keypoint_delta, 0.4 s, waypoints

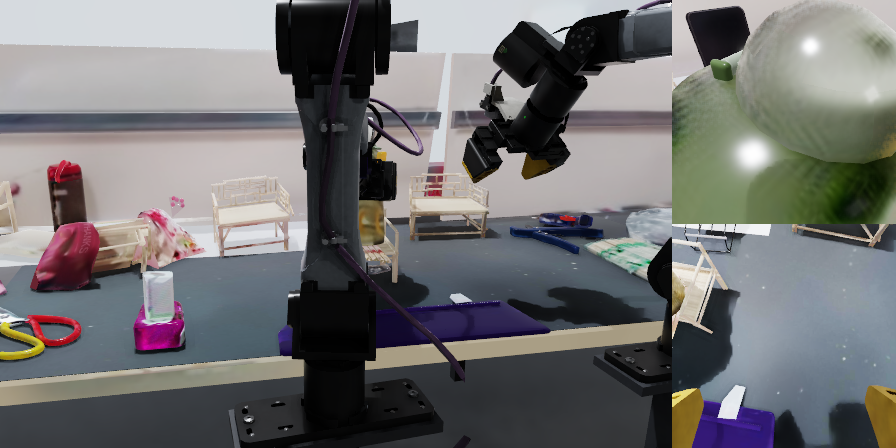R 261 143 876, -24 78 58, 92 0 38, 92. L 38 172 933, 18 32 93, 98 -1 -18, 77. Camera 339, 0 25 97, 100 0 0

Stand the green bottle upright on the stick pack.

R500500500496500498504500502 L500506500460469517542467501
